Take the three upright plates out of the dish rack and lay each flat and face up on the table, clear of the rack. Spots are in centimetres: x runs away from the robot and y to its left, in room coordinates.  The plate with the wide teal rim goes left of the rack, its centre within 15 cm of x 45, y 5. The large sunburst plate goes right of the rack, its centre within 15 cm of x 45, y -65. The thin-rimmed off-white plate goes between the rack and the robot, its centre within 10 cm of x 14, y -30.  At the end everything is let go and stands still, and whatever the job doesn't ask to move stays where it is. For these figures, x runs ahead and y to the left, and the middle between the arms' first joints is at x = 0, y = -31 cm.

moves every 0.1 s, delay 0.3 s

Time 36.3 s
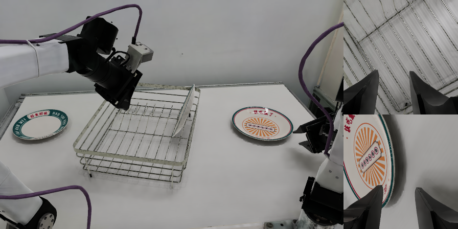C533 R600647436504557582537576446033 L476609420539570560572518432032

R507474514511503500500 L549500528499489488500
R504484509508502501500 L545499530501491489500
R503490506505502500500 L539497528503493490500
R502493504504501499500 L536494526504495490500
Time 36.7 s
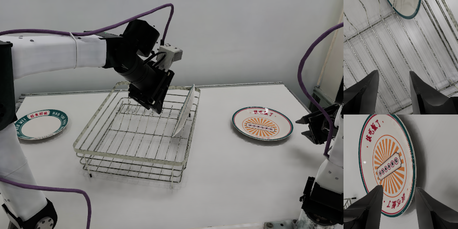C533 R602639441505548588537581454033 L494614423539573556578505438032

R501498502 L529491523505496491500
L525489521505496492500
R500503499 L519485516506497493500
R499505498 L515483513506498494500
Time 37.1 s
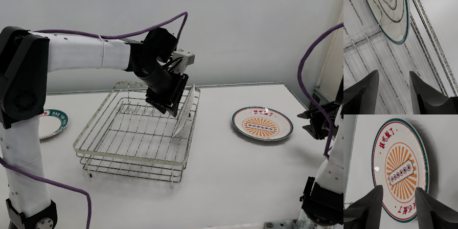C533 R603636442506543590536583458033 L503620429539574555581500442032

R499506498 L511481510506499495500
R499505498 L510481509506499495500
R499505498 L509481509506499496500
R499505498 L510482509506499496500
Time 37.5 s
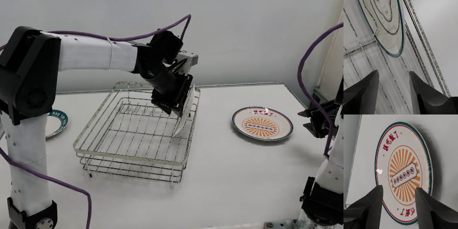C533 R603635443507542591537583459033 L505621431540573555582498443032

R500505497 L508483508505499496500
R500505497 L506489506504499497500
R500505497 L502496503
R499505498
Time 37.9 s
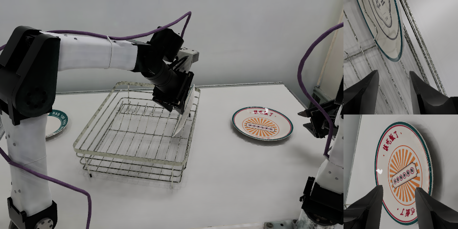C533 R603635443507542591537583459033 L507617432542570558582498443032

R499505498
R498505498 L499501498
R499504498 L499501498
R499503498 L499501498
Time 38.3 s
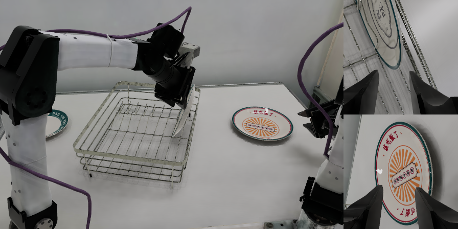C533 R603635443507542591537583459033 L508616433542568560583498444032

L499501499
L499501499
L499501499
L499501499
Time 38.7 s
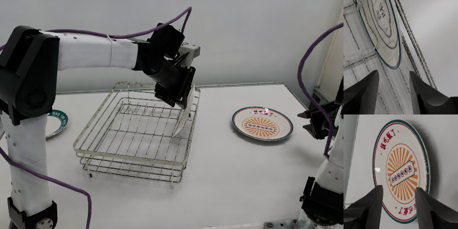C533 R603636442507543590536583457033 L508616433542568560583498444032

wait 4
L499501499
hold
hold
L503505501
L507509504499500499500
L512516509
L517522514
L519523517
L519518518500500497500
L518506517502500496500
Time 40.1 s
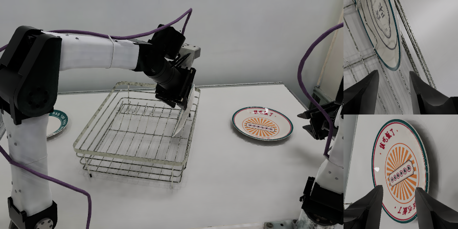C533 R603637442507543590536583457033 L509620434541569559583498444032

L517499516503500495500
L513495513503501495500
L511495509503501496500
L508496507502501497500
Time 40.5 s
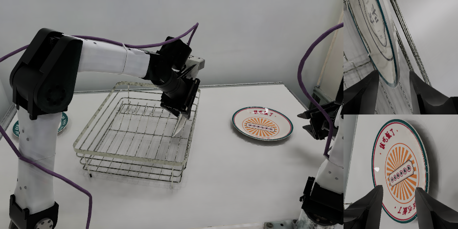C533 R603637442507543590536583457033 L511627437540571558583498444032

L507497506502501497500
L507497506501501497500
L507497506
L506498505
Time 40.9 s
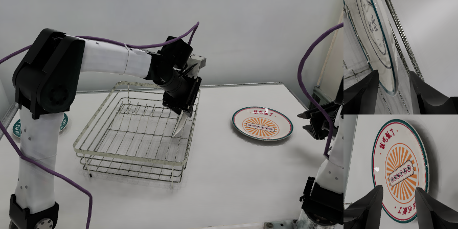C533 R603637442507543590536583457033 L513626438541570559583498444032

L504498504
L501499502
hold
hold
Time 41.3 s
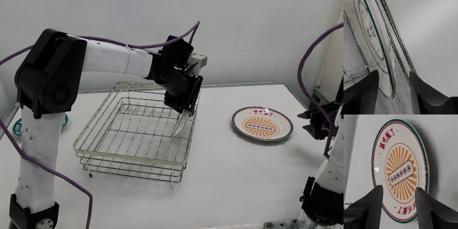C533 R603637442507543590536583457033 L514626439543569559583497444032

hold
hold
L498499500500499498467
L497499500500499496467
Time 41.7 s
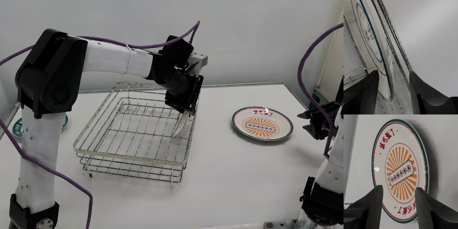C533 R603637442507543590536583457033 L515625439544568559582496443032

L497499500500500497479
L499500497499501497495
L499500497499501497495
L499500497499501497495
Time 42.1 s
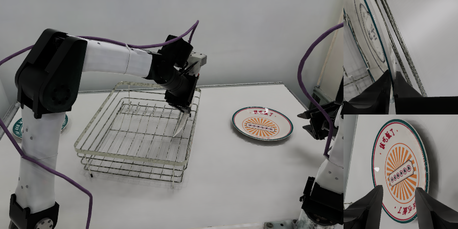C533 R603637442507543590536583457033 L514625440544568560583496444005

L501495497
L503490496
L506480495
L509470495
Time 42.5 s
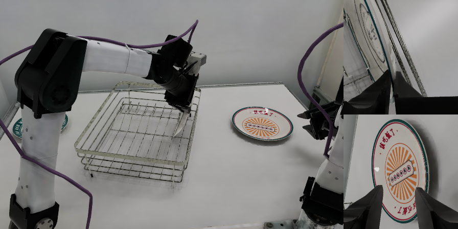C533 R603637442507543590536583457033 L514625440544567559583495444005

L513456494
L516444497
L521433497504500500495
L522430495504501502495
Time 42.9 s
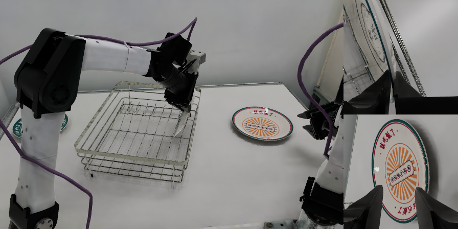C533 R603637442507543590536583457033 L514623440545569557583493444005

L517435479506505511495
L508442465508509520495
L495460447512512527495
L485474438516515531495
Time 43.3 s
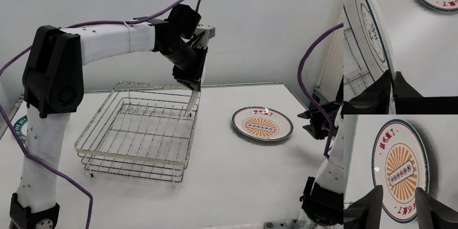C533 R603637442507543590536583457033 L522603439549565558581490442005

L473488435519516533495
L463483436523516531495
L457476440528516526495
L455472444531517522495
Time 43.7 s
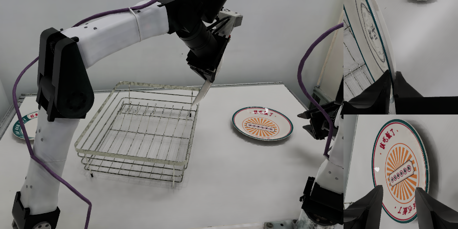C533 R603637442507543590536583457033 L528596420544572554569512428005

L456480444532518520495
L460489445532519519495
L463501446530519518495
L464509446529519517495
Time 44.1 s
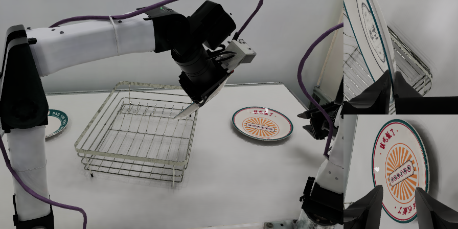C533 R603637442507543590536583457033 L518597399539573556547536420005

L463514449528519515495
L462517450527520513495
L460519456527520511496
L459521461528521509496
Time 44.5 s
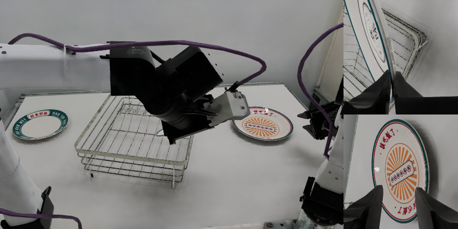C533 R603637442507543590536583457033 L506606372544569557511559420005

L460526471528521507496
L462530479529521505496
L469537491527518503496
L476541499526516502496
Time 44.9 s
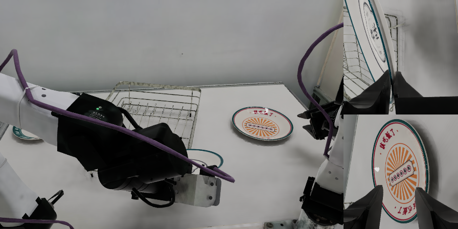C533 R603637442507543590536583457033 L495618354551567553483569429005

L486540508522512500496
L493537512519509499496
L499530513517506497496
L502526513515505496496
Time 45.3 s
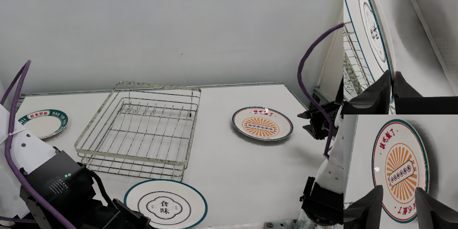C533 R603637442507543590536583457033 L483638346558566549459575447005

L504519510514503494496
L507514509512502493496
L505511506510501495496
L501511506507501498495
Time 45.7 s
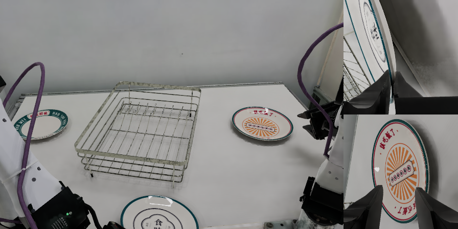C533 R603637442507543590536583457033 L480653348559565549453576456005

L498507504505501500495
L496504504505501502495
L495503504505502503495
L494503504505502504495
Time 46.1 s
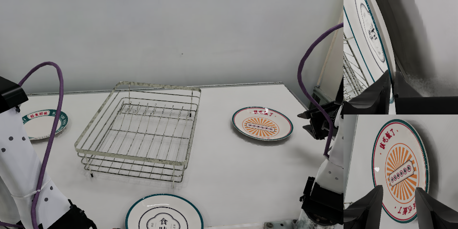C533 R603637442507543590536583457033 L482657349563557552459582460005

L493503505505502504495
L493502505505502505495
L493502505505501505495
L493502504504501504495
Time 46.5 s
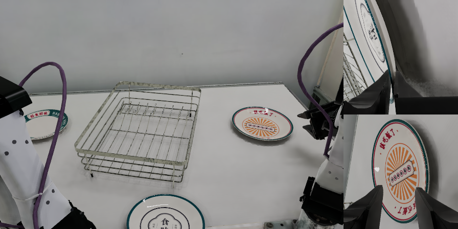C533 R603637442507543590536583457033 L483657349564556552460583460005

L494502504504500504495
L494502504503500503495
L495501504502500503495
L496501503
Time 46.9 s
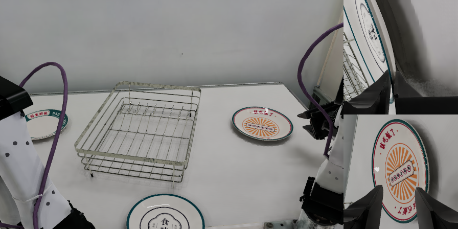C533 R603637442507543590536583457033 L483658349564556553459583463005

L496501503
L496501503
L497501503
L497501502
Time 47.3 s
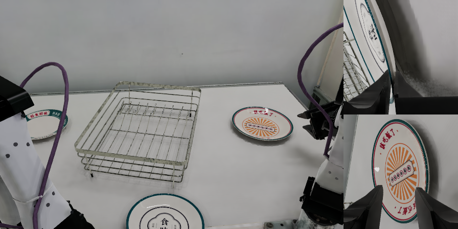C533 R603637442507543590536583457033 L482658350564556553458583464005

hold
hold
L498501498500500500528
L497501497500500500528
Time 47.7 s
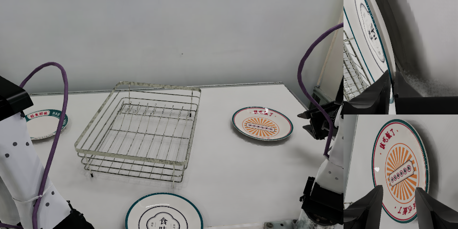C533 R603637442507543590536583457033 L482658350564556553457583465005

L495499494500499499525
L496498489498499497500
L493496485497499497500
L492494483496498497500
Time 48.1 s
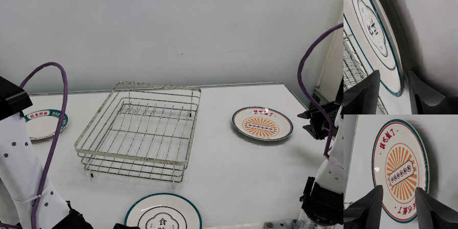C533 R603637442507543590536583457033 L480658351562556555455583467030

L493486483495497496500
L494478484495496495500
L497467485495496493500
L499459486496496492500
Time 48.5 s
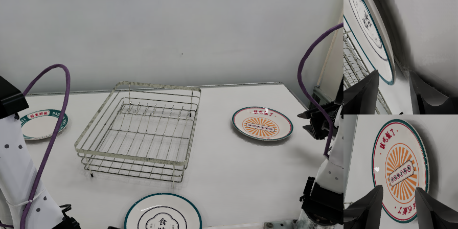C533 R603637442507543590536583457033 L475658348561558554450581469032

L500456488497497493500
L499456491499497494500
L500461494500498495500
L501465494500498495500
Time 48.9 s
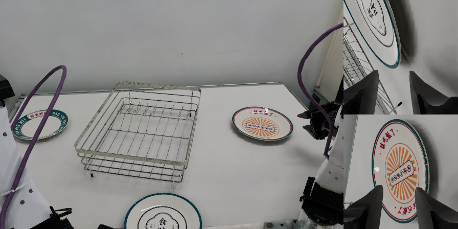C533 R603637442507543590536583457033 L473651345561559553452581466033

L504475495500499494500
L506482494499499493500
L508487492498500493500
L510489490497500492500
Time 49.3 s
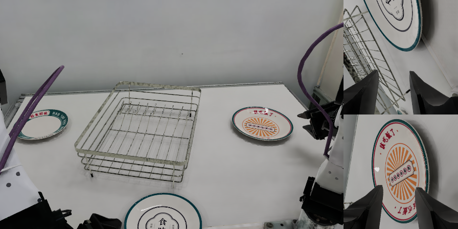C533 R603637442507543590536583457033 L471642344560559554452581465033

L511490489496501492500
L512490488496501491500
L511491489496501492500
L509493492498501493500
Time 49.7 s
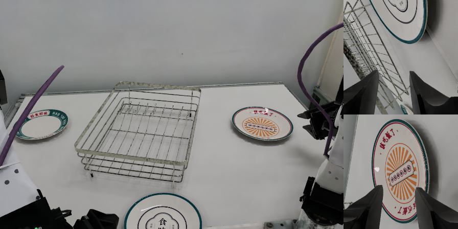C533 R603637442507543590536583457033 L469641345558559556451581466033

L507495496499501494500
L505497498500501496500
L503498499
hold
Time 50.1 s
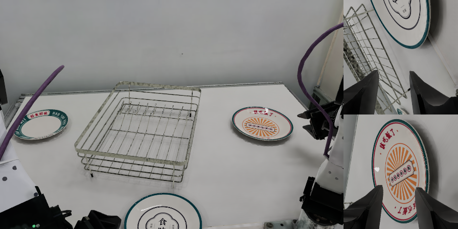C533 R603637442507543590536583457033 L471639343561558554454581464033

hold
hold
hold
hold
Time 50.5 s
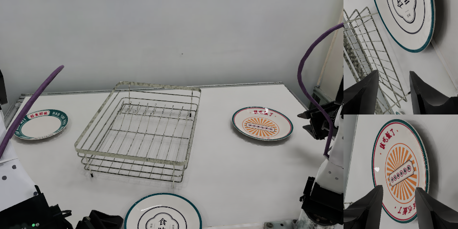C533 R603637442507543590536583457033 L473638342563557553457583463033

hold
hold
hold
hold
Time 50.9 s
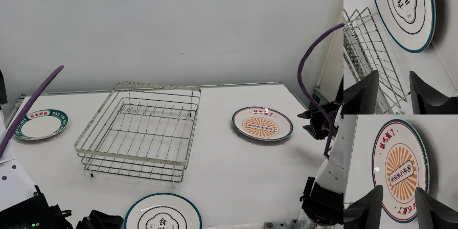C533 R603637442507543590536583457033 L473638342563556553457583463033

hold
hold
hold
hold
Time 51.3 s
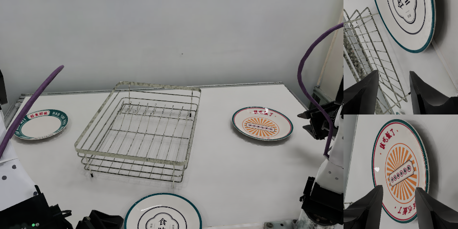C533 R603637442507543590536583457033 L473638342563556553457583464033

hold
hold
hold
hold
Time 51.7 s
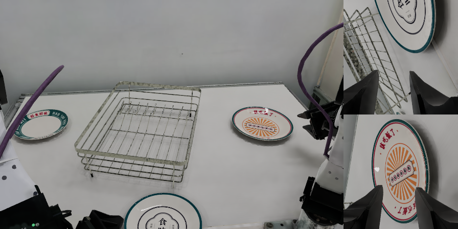C533 R603637442507543590536583457033 L473638342563556553457583464033

done
